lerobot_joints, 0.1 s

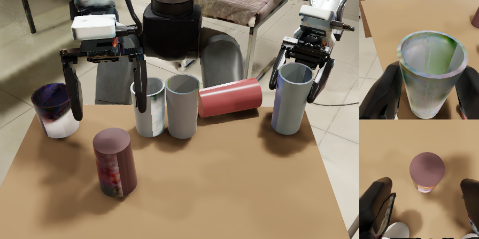R joints -38 -20 16 17 61 58 -35, 397 -124 44, 65 3 -76, 5 -100 0, 71. L joints -6 43 -21 16 -32 -2 -24, 330 157 16, 77 -51 -37, -55 -83 1, 52. Camera 806 -57 374, -75 5 -66, 8 100 -1
{"right_j1.pos": -38.2, "right_j2.pos": -20.2, "right_j3.pos": 16.0, "right_j4.pos": 17.0, "right_j5.pos": 60.8, "right_j6.pos": 57.9, "right_j7.pos": -34.8, "right_grip.pos": 94, "left_j1.pos": -5.5, "left_j2.pos": 43.5, "left_j3.pos": -21.2, "left_j4.pos": 16.0, "left_j5.pos": -31.5, "left_j6.pos": -1.6, "left_j7.pos": -24.4, "left_grip.pos": 70}

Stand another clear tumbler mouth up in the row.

{"right_j1.pos": -38.2, "right_j2.pos": -20.2, "right_j3.pos": 16.0, "right_j4.pos": 17.0, "right_j5.pos": 60.8, "right_j6.pos": 57.9, "right_j7.pos": -34.8, "right_grip.pos": 96, "left_j1.pos": -5.4, "left_j2.pos": 38.6, "left_j3.pos": -20.1, "left_j4.pos": 26.6, "left_j5.pos": -29.7, "left_j6.pos": -15.3, "left_j7.pos": -29.1, "left_grip.pos": 17}
